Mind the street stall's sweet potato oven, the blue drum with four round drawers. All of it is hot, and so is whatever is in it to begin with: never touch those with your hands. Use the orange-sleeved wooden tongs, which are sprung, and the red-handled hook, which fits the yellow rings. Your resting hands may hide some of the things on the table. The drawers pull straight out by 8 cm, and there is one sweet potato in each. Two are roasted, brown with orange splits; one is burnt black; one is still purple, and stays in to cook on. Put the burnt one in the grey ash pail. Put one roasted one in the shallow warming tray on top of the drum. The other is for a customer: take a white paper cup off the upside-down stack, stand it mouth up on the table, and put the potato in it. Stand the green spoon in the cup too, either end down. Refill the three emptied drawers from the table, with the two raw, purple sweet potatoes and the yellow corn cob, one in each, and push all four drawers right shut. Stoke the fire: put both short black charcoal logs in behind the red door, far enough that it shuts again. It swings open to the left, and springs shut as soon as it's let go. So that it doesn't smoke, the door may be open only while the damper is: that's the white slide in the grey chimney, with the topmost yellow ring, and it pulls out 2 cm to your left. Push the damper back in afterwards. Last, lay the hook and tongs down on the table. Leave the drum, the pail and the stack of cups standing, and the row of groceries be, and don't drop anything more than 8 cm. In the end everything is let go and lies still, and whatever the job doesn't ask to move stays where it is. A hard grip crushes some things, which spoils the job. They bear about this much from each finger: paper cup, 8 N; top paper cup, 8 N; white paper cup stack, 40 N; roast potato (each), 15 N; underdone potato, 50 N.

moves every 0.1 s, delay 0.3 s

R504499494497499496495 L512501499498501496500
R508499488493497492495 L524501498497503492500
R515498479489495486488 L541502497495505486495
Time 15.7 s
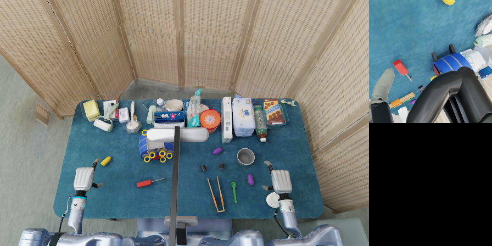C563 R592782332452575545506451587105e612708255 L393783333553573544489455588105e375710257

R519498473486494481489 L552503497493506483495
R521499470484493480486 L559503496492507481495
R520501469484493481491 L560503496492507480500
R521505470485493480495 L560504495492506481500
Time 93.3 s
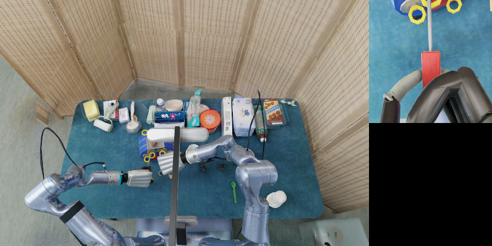C563 R481755331499600501406499466040e551665301 L448777329498596527597509477023e396679292

L477505492
L478509494
L488518498
L497525502
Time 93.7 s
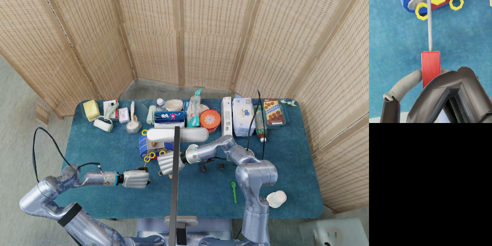C563 R481755331499600501406499466040e551665301 L444774328498596528597509477023e396676289

L502525504
L502523504
L501513503
L500505501
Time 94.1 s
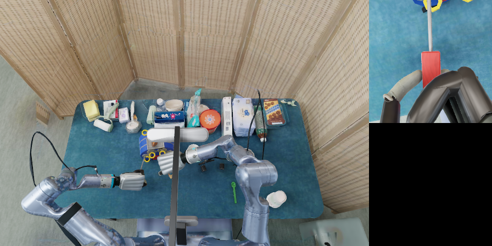C563 R481755331499600501406499466040e551665301 L440783327498596528597509477023e393682291

L500506501
L500513501
L500516500
L500516500
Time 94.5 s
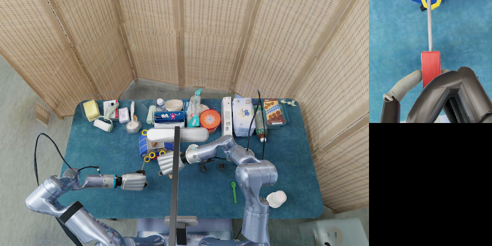C563 R481755331499600501406499466040e551665301 L441787328498596528597509477023e393687293

L501510494
L502504488
L504500478
L505499471
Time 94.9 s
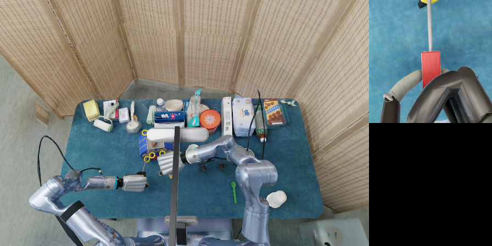C563 R481755331499600501406499466040e551665301 L441792327498596528597509477023e392691293

L506499465
L506500463
L505500465
L505500468
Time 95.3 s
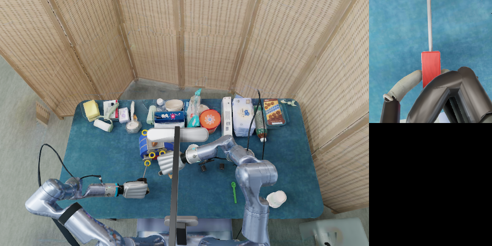C563 R481755331499600501406499466040e551665301 L443792317498596529597509477023e389690290

L503500481
L501500493
hold
hold
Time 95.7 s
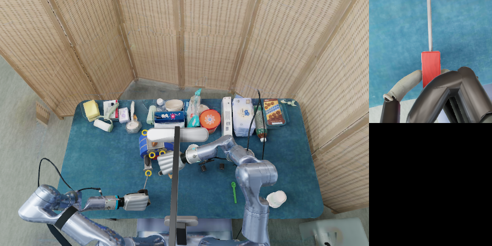C563 R481755331499600501406499466040e551665301 L445792306498596528597509477023e387689286

R487500499501502500500
R475501498501504500500
R456501494500507499500
R445503494500509498500
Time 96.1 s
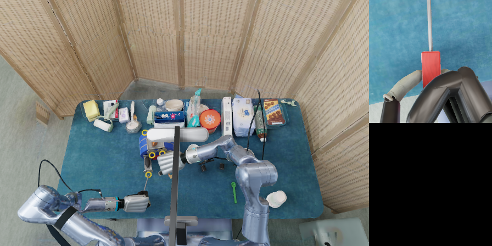C563 R479755332499600502405500467040e549665301 L445792306498596528597509477023e387689286

R439503493501509499500
R441504493501509499500
R460517495500506499500
R477529498
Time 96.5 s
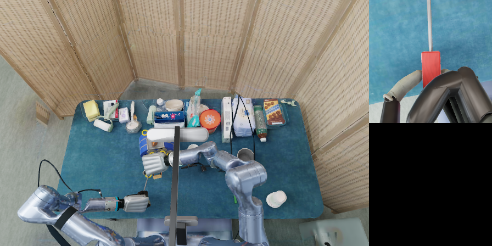C563 R459755330500600503402501479040e540665300 L445792306498596528597509477023e387689286

R496537504
R502534506
R506529509
R507524509
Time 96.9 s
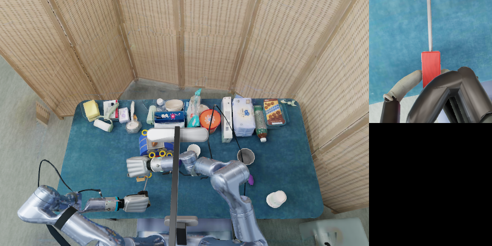C563 R447765330501600504401502483040e532671303 L444792306498596528597509477023e387689286

R505519508
R504517506
R502510502500500500477
R502505500500500499477
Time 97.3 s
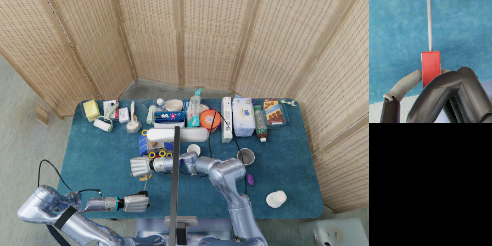C563 R449773333501600503401502484040e532679307 L444792306498596528597509477023e387689286

R500501499499500500489
R500501499500499500491
R501502499500499500491
R502502500500500499491
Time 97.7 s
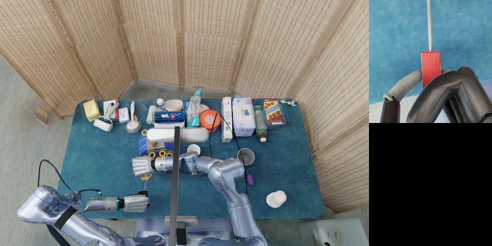C563 R450776335501600503401502485035e532682308 L444792306498596528597509477023e387689286

R500494497
R499487494
R495479491
R491475489
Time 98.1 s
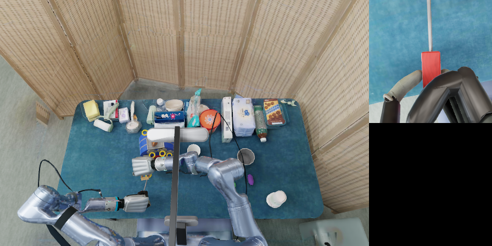C563 R450776334501600503401502484035e532681308 L444792306498596528597509477023e387689286

R492469490
R495466493
R499467497
R502470498
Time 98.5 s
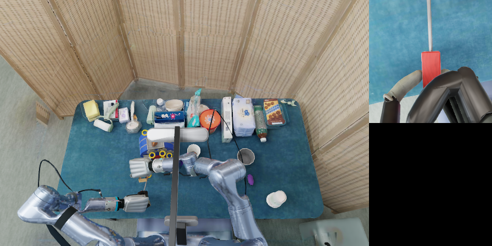C563 R448767329502600502401502485035e532673304 L444792306498596528597509477023e387689286

R502482500
R500493501
hold
hold
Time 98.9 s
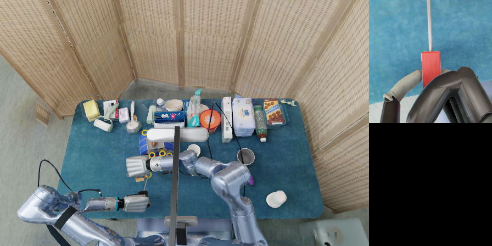C563 R448757329502600503401502485035e532666299 L444792306498596528597509477023e387689286

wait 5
R512498501499502501490
R523497503499503501490
R540498505497507501490
R550498506496508501490
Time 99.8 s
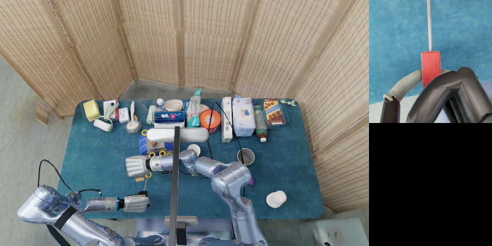C563 R449756329502600503401502484035e534665299 L444792306498596528597509477023e387689286

R556500508495510501490
R556502510496509501490
R556505510496509501490
R556506511496509501490
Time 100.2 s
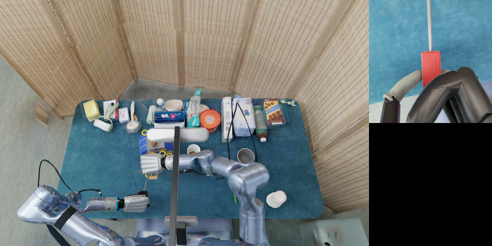C563 R465756331501600499400501493035e545662298 L444792306498596528597509477023e387689286

R556508511496509501490
R556509511496509501490
R556511511496509501490
R556511513496509501490
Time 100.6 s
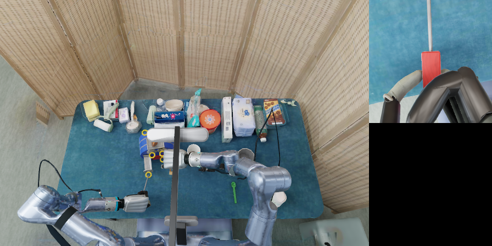C563 R487758335499600494400499505035e559661296 L444792306498596528597509477023e387689286

R556512513496508500490
R556513513496508500490
R556514513496508501490
R556515512496508501490
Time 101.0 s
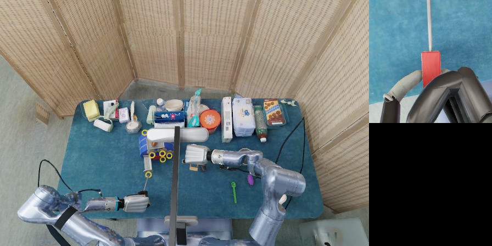C563 R513762341497599487402499519035e569664295 L444792306498596528597509477023e387689286

R555515511496508501490
R555514511496509501490
R555514511495509501490
R555514512495508501490
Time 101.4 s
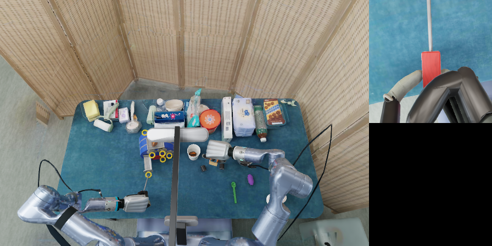C563 R535767347493598483405499530035e577671297 L444792306498596528597509477023e387689286

R555514511496507500490
R555514510497508500490
R544511507497506501490
R533508505497505501490
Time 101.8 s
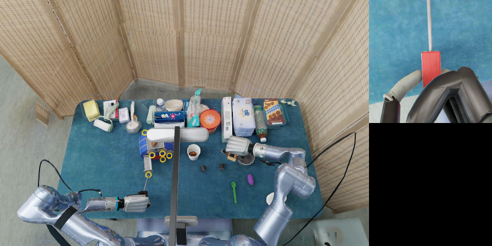C563 R558772353490597478409500542035e583681298 L444792306498596528597509477023e387689286

R515504502
R505502501
hold
hold
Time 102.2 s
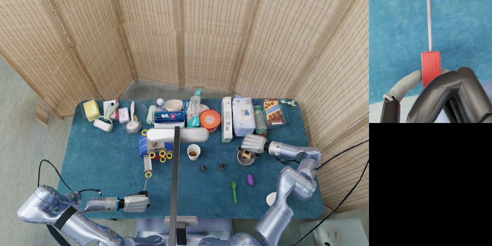C563 R572775355488596475413502548035e588691299 L444792306498596528597509477023e387689286

hold
hold
hold
hold
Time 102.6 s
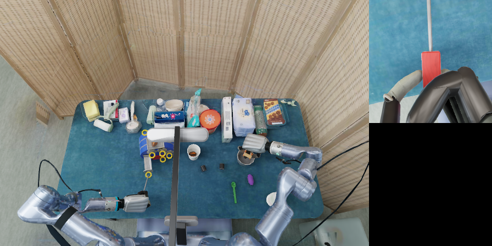C563 R572775355488596475412501548035e589693299 L444792306498596528597509477023e387689286

hold
R500512500
R500524500501499501490
R500532499
R500532499
R499526500
R500520500
R500510501500500500517
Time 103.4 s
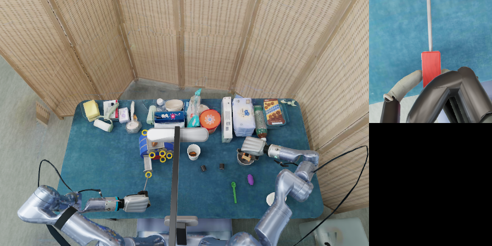C563 R572786355487596476412500547035e590702299 L444792306498596528597509477023e387689286

R500503501500500500517
R500499501500500500510
hold
hold
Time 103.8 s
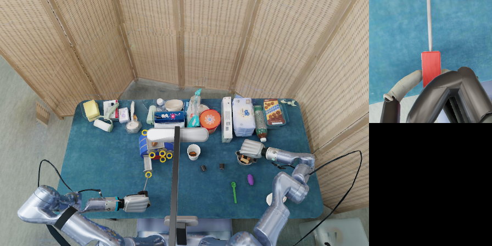C563 R572791355487596476412500548037e590708299 L444792306498596528597509477023e387689286

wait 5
R500489500
R500477500
R501464501
R502460498501499499500
